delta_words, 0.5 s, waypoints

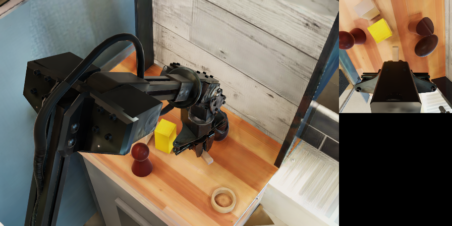R 50 611 372, 2 100 4, 82 -4 57, 10. Camera 672, 0 81 58, 100 0 0

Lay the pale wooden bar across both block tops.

R left 36 up 106 away 31 tipaway 10 ccw 16 tipright 8 close 10
